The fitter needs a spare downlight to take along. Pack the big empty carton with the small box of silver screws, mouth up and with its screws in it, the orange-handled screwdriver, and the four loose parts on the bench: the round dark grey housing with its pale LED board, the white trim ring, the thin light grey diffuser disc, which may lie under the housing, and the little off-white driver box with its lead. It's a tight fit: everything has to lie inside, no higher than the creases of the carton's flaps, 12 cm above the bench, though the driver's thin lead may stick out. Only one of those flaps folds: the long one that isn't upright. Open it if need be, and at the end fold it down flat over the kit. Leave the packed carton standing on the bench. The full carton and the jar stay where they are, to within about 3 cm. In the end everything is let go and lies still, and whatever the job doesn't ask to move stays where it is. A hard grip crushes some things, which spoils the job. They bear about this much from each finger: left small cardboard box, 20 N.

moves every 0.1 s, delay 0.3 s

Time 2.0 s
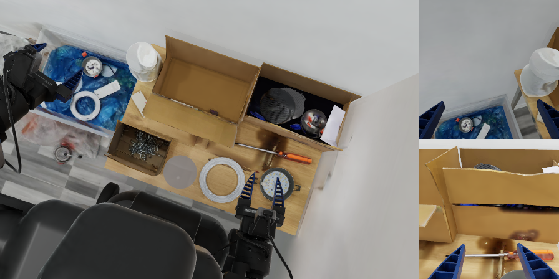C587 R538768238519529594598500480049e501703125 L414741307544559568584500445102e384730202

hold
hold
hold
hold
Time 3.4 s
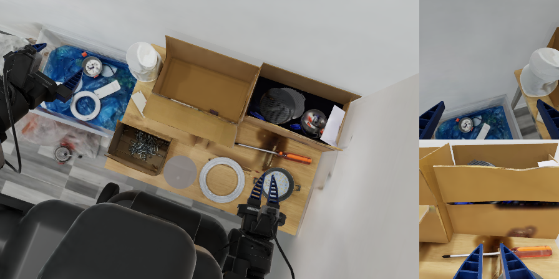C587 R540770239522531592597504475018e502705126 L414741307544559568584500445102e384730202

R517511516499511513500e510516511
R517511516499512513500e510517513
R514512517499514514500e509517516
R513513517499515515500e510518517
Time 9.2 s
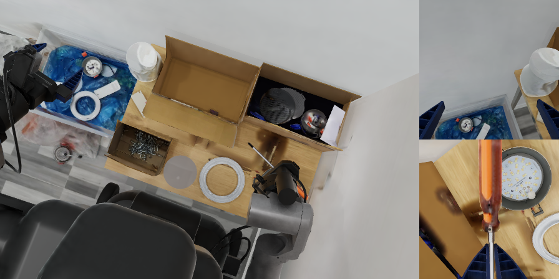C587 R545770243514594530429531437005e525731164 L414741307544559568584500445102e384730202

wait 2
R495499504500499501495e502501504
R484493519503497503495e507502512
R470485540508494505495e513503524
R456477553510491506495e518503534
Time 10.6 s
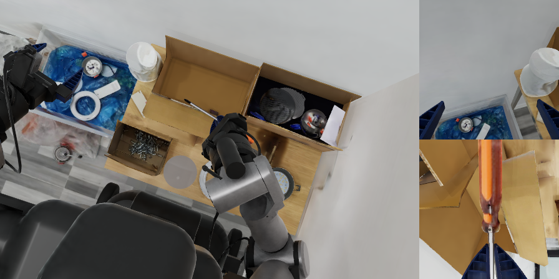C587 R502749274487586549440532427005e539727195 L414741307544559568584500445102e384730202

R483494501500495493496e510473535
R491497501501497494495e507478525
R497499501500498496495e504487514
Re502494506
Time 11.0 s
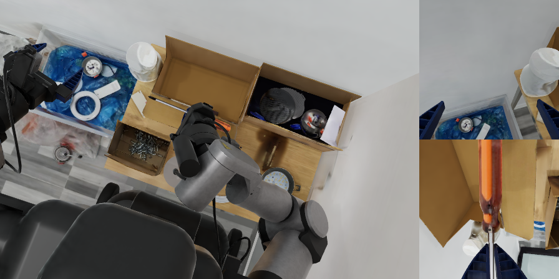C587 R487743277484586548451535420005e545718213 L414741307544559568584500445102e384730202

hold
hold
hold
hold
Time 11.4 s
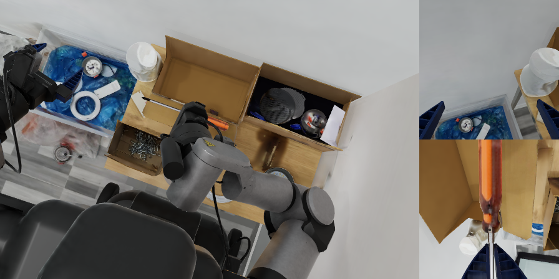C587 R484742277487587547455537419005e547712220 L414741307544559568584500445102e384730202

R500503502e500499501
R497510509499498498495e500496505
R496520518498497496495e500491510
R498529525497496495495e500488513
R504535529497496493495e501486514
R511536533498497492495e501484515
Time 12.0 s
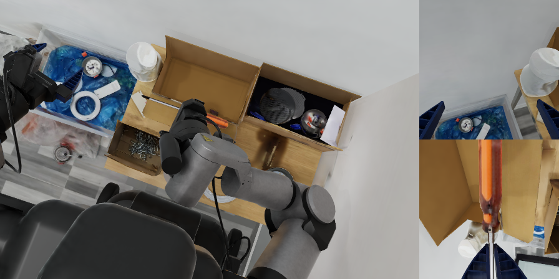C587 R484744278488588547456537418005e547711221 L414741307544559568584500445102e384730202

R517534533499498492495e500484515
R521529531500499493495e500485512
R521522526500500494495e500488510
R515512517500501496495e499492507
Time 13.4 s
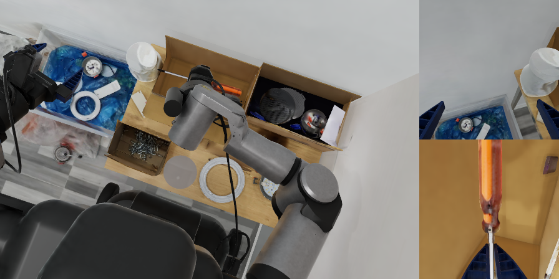C587 R492767301499590543468540414005e546701231 L414741307544559568584500445102e384730202

R509538516500505494495e472507507
R510536514500504493495e472507506
R511530512500503493495e474505505
R509522508500501494495e480504503
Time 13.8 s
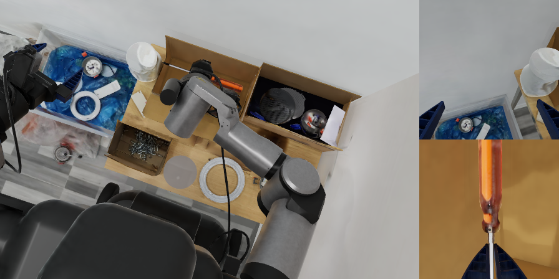C587 R494781308507590542465542417005e538704233 L414741307544559568584500445102e384730202

R506512505500500496495e488502502
R501505502e494501501
hold
hold
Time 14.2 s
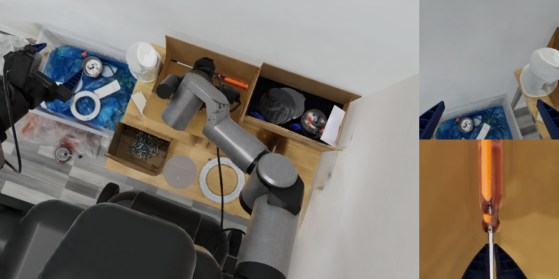C587 R498792312517589542465545418005e529706234 L414741307544559568584500445102e384730202

hold
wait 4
R500500500500500500514
R500500500500500500508
R500500500500500500505
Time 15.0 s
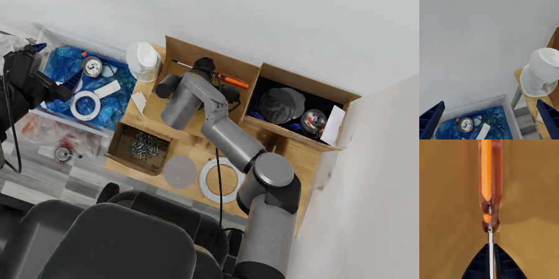C587 R498793313517589542466546418005e528706234 L414741307544559568584500445102e384730202

hold
hold
hold
hold
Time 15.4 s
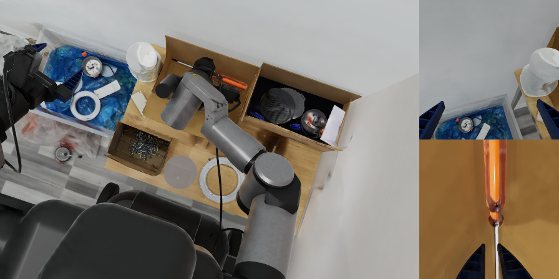C587 R498793313517589542466546418013e528706234 L414741307544559568584500445102e384730202

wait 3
R498498498e502501499
R493492495499496501500e505504496
R488483492498492502500e509508491
R492474491498490502500e513511487
R497465492499489502500e515512485
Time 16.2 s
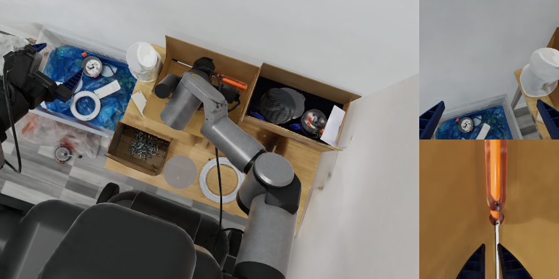C587 R498792313517589542466546418013e528706235 L414741307544559568584500445102e384730202

R507458494501490501500e516512483
R517456496503492499500e515512482
R523460497503494498500e514510483
R523468496503496498500e511508486
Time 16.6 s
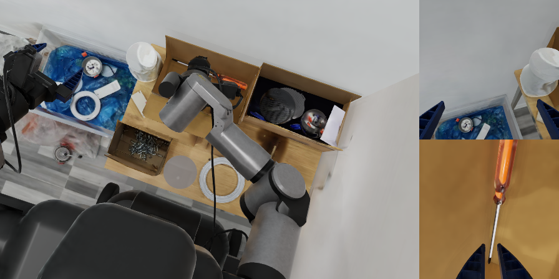C587 R495779310509590543482544412013e533710229 L414741307544559568584500445102e384730202

R518480497502498499500e508505490
R508493498e504503495
R503500498
R501501498
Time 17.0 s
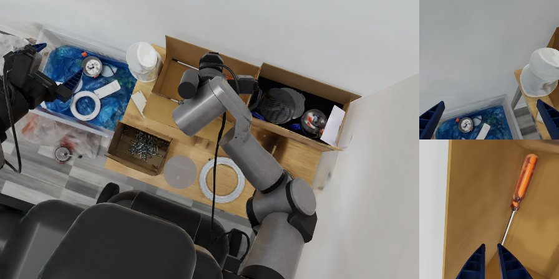C587 R503764309508588548492548413013e538714224 L414741307544559568584500445102e384730202

R501501498
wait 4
R499502498500499500500e501502497
R496505493501496501500e501508490
R493508486501493503500e500515480
R491510479502491504500e499521470
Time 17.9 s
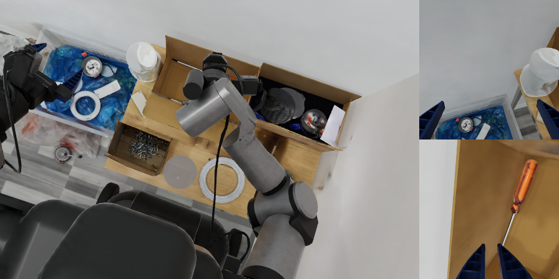C587 R504763308507588548492548413013e538715222 L414741307544559568584500445102e384730202

R491509474503489504500e498524461
R492508469504489504500e495525454
R497504467506490503500e493523447
R503500465507491501500e490520442
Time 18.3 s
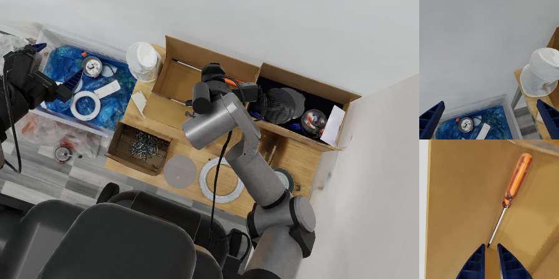C587 R501766302499587550501550414013e539721213 L414741307544559568584500445102e384730202

R511496464508493499500e487516439
R517493464508495497500e486510438
R522491464508496495500e484504440
R524489466507497494500e484499445
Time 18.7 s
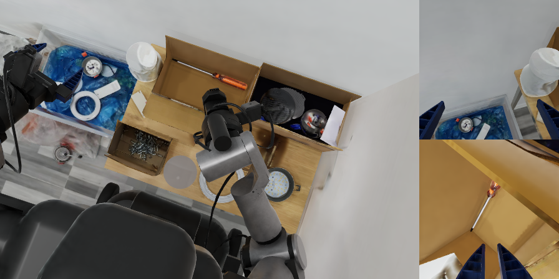C587 R501767290490582556513557419013e537729195 L414741307544559568584500445102e384730202

R525489468506499493500e484496451
R522490473504500492500e486494460
R517492479503500494500e489494472
R510494488502500497500e493496483
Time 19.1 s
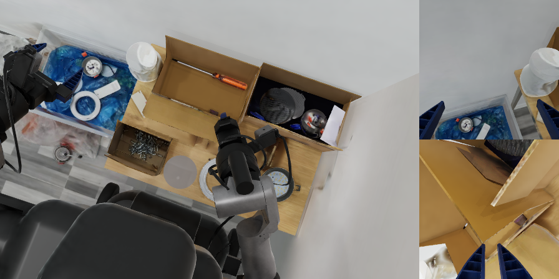C587 R511762275492575565526565428013e531731169 L414741307544559568584500445102e384730202

R504498495e496498493
hold
hold
hold
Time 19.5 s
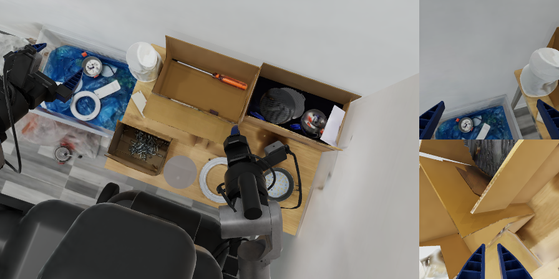C587 R517760268498573568532565431013e527729158 L414741307544559568584500445102e384730202

hold
R503502499500500498500e497499497
R514511494500501494500e493497489
R526524486499501488500e488492477
R536536474497500482500e483488468
R539542462495498478500e478482462
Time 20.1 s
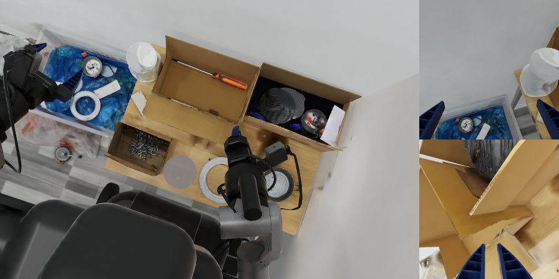C587 R519760268500573569533565431013e526728156 L414741307544559568584500445102e384730202

R539545450491496475500e474477460
R535544440488492473500e473473461
R526539436487489474500e473470464
R517533436486487477500e474469469
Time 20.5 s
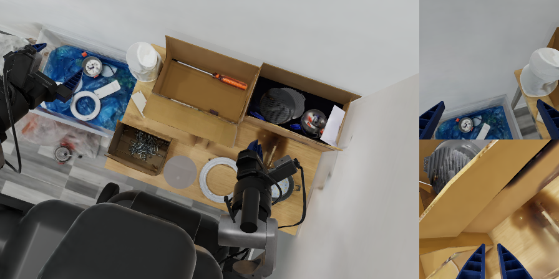C587 R534773257520572567553550431013e519723144 L414741307544559568584500445102e384730202

R507527443487487481500e477471475
R502519454489489486500e483477482
R498512471493493492500e490485490
R499505488498498497500e496494496
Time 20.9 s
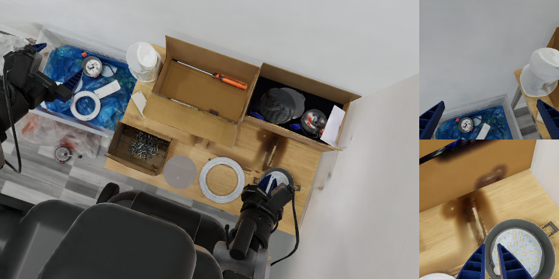C587 R544785236535571561576517437013e510713131 L414741307544559568584500445102e384730202

R498503497
R498501500
hold
hold
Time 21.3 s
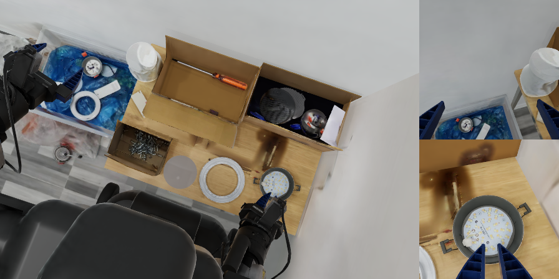C587 R546790224539571558583499444013e505706126 L414741307544559568584500445102e384730202

R499501500500500501540 L500500500500500500460
R499501500500500501540 L500500500500500500460
R500500500500500500540 L500500500500500500460
R500500501500500500540 L500500500500500500460
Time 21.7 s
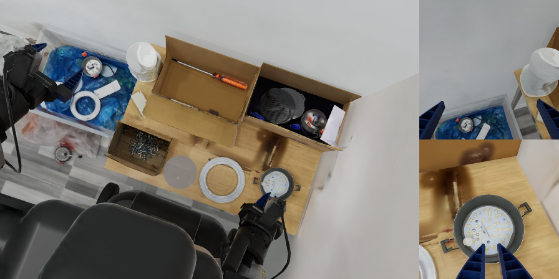C587 R545790224539572558583500444020e505706126 L414741307544559568584500445095e384730202

R500500501500500500540 L500500500500500500467
R500500501500500500527 L500500500500500500483
R500500500500500500511
hold
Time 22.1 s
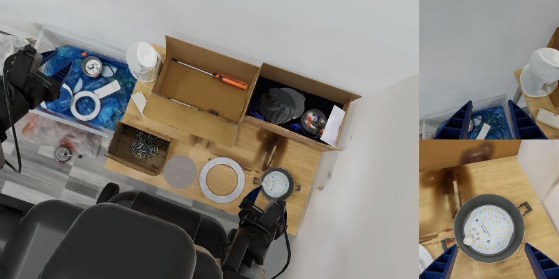C587 R545790224539572558583500444082e505706126 L414741307544559568584500445033e384730202

hold
hold
hold
hold
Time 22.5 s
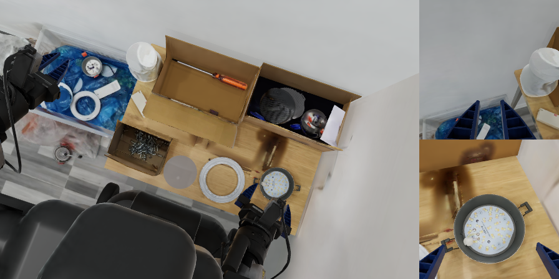C587 R545790224539572558583500444101e505706126 L414741307544559568584500445023e384730202

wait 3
L503500500500502501500e499500501
L513499500502506503500e498500506
L526497500504513505500e495500511
L539495498506519508500e493500518
L548496494508524511500e491499523
L555497489510529514500e489497527
L557499483511533516500e488496532
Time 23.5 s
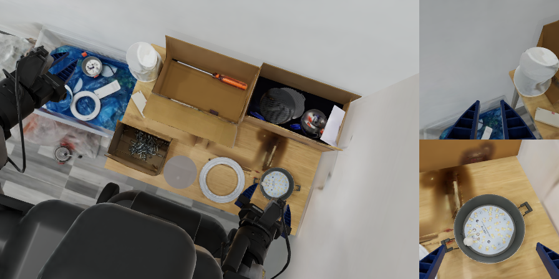C587 R545790224539572558583500444101e505706126 L422740307549559564576507435023e383730205

L557502476513537518500e489494535
L554506469514539519500e488491536
L547511463515540520500e488488537
L537517458516542522500e489486537
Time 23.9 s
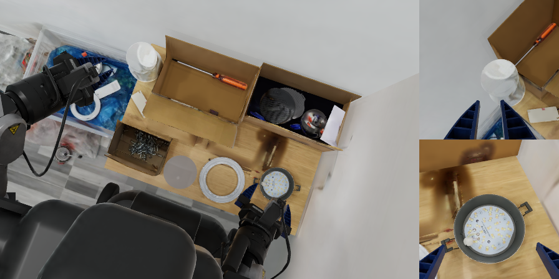C587 R545790224539572558583500444101e505706126 L441740303560562551544528415023e379729214

L525523455516542523500e489483537
L513526456515542523500e489480535
L500530458514542523500e490478533
L488531462513540522500e490476530
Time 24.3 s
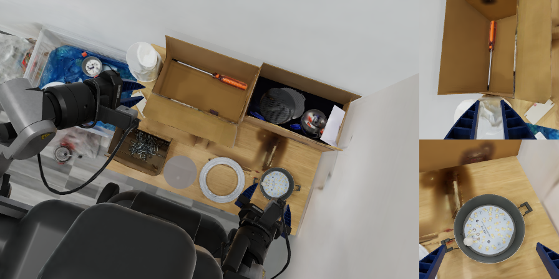C587 R545790224539572558583500444101e505706126 L461746286562574526471552420023e373723231

L477531466511538522500e490475527
L468529472510535521500e491475524
L463526478509532520500e491475520
L460523482506529519500e493477518
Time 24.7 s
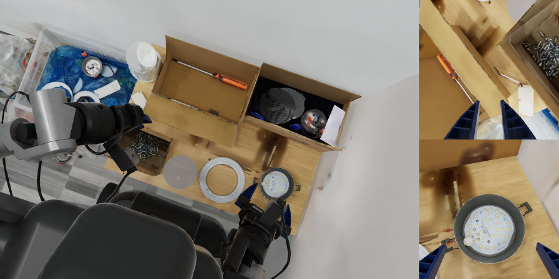C587 R545790224539572558583500444101e505706126 L460758269545589509417545465023e369714244

L461519487504525517500e494478515
L464514491503520514500e494481511
L469510495503516511500e495484508
L476507497502511509500e497488506
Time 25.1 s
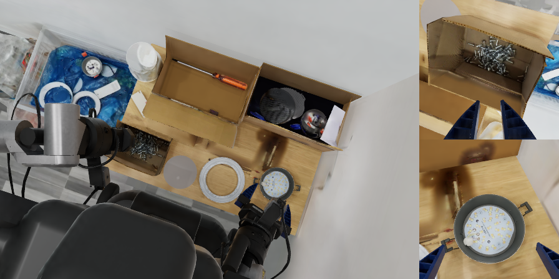C587 R545790224539572558583500444101e505706126 L445768260521598504403520512023e366705252

L486504498501506505500e499493504
L495501500500503502500e499497501
hold
hold
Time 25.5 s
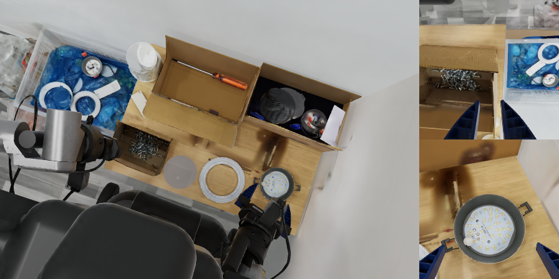C587 R545790224539572558583500444101e505706126 L434773257507600504405505532023e364699255

hold
hold
L501503500e501500501
L503511499e503498504
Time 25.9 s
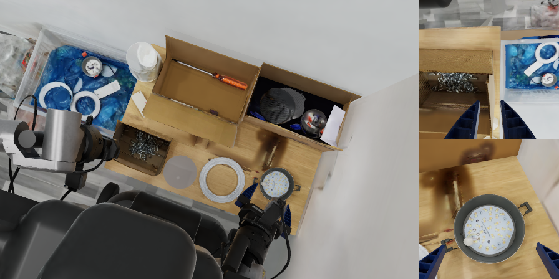C587 R545790224539572558583500444101e505706126 L433773257506600503406504533023e364698256

L504519498e505496508
L501523497e505495509
L498522498e504494508
L496516499e502495505
L497507500e500497502
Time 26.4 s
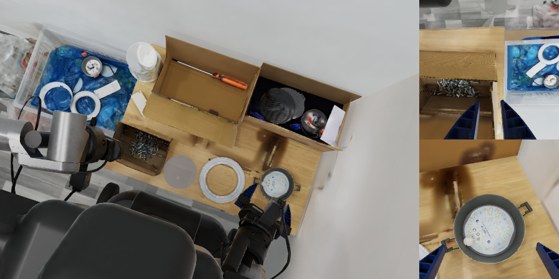C587 R545790224539572558583500444101e505706126 L435778257506600503406505533023e366698258

L498502501
hold
hold
hold
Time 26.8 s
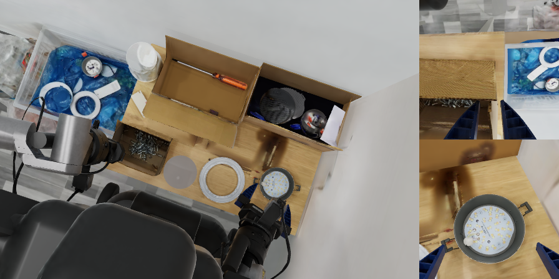C587 R545790224539572558583500444101e505706126 L434783256506600503406504534023e367697260

L499500500501500500483
L499500500500500500483
L499500499500500500494
hold
hold
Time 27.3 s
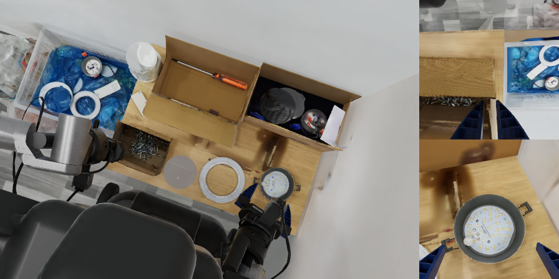C587 R545790224539572558583500444101e505706126 L434783257506600504406504534008e367697260

hold
hold
hold
hold
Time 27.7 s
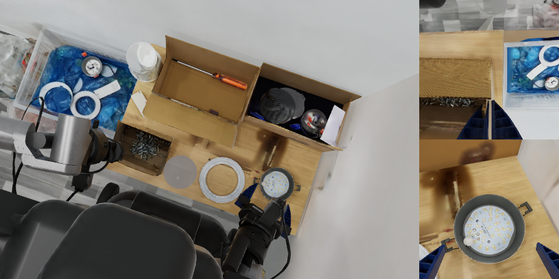C587 R545790224539572558583500444101e505706126 L434783257506600504406504534003e367696260

hold
L501498500e501498502
L504494501499501500500e504494507
L509488504498502499500e507488514
L513481507498502498500e510482519
L515475508498502499500e513476522
L516471507498502499500e516471524
L515467507498502499500e516465523
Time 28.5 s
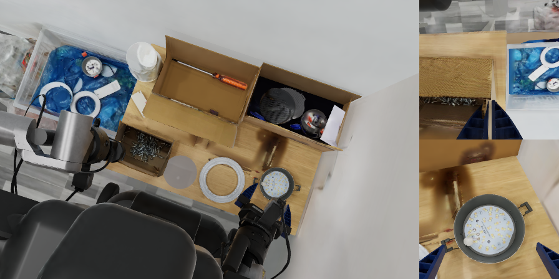C587 R545790224539572558583500444101e505706126 L436780256506600501406505534003e369693264

L512465507498502501500e516461520
L511463506498500501500e516458517
L510462504499499501500e514457512
L507463503499498501500e512458508
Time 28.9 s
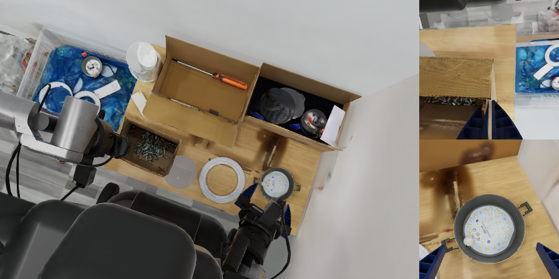C587 R545790224539572558583500444101e505706126 L440770257506600496407507536003e373683272

L506465501499498501500e509461503
L505469501500497501500e508465501
L504474499500497500500e506471499
L503481499e503478498
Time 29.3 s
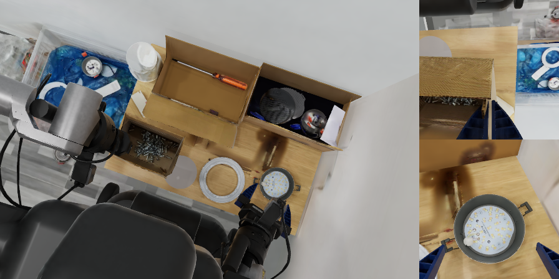C587 R545790224539572558583500444101e505706126 L443756257504600492406506534003e379666277

L503488500500499500500e503487499
L502494501e502495500
L502498502
L501499501
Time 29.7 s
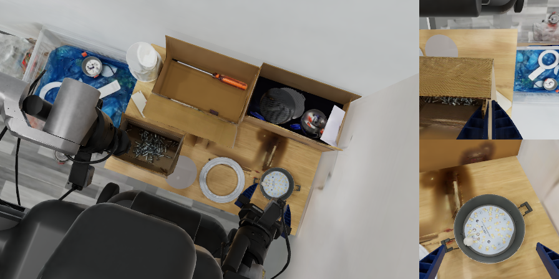C587 R545790224539572558583500444101e505706126 L444745256503600491405506530003e381655277

hold
hold
L501499501
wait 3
L503500504e503500501
L510501515502501500500e508501504
L518501529504501500500e515503507
L525501540505501499500e520505509
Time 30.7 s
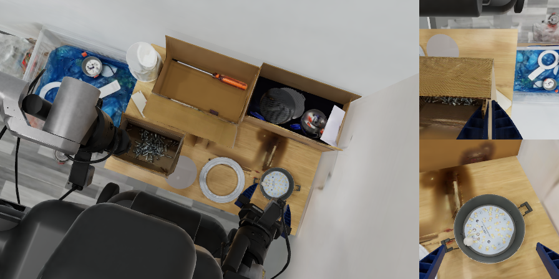C587 R545790224539572558583500444101e505706126 L444744257503599490405505530003e382653277

L531500548506501499500e524506510
L533500551506501500500e529506510
L533499551506501500500e530506509
L531498548505501500500e529507508
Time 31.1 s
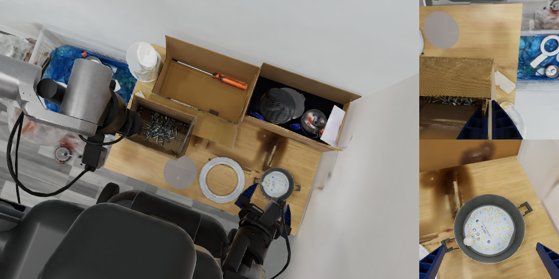C587 R545790224539572558583500444101e505706126 L452744270503600496405504531003e388655280

L528498543505501500500e528506506
L523498534504501501500e525505504
L517498525e519504503
L511499515e511503501
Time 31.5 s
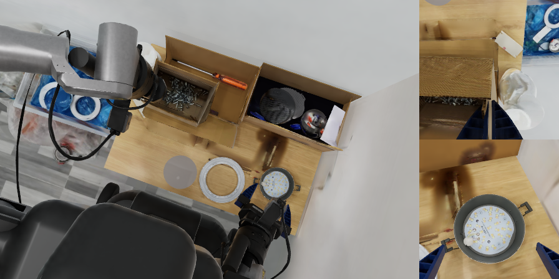C587 R545790224539572558583500444101e505706126 L465744291503600504406502533003e399657283

L504499505e504501500
hold
hold
hold
